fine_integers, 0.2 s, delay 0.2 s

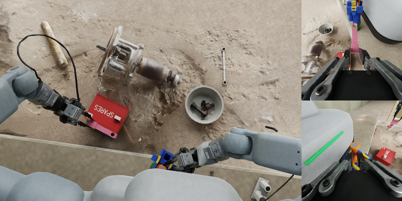R 124 7 299, -37 77 -52, 90 43 -1, 14. L 249 281 319, -23 -65 -73, -94 33 0, 24. Camera 100 44 1551, 21 3 -98, 14 -99 0
12417,707,29878,-11681,-18467,-6499,1377,24893,28141,31873,14224,-20165,5652,2383

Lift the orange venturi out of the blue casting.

12415,668,31972,-11681,-18468,-6474,0,24886,28129,31887,14225,-20165,5658,0
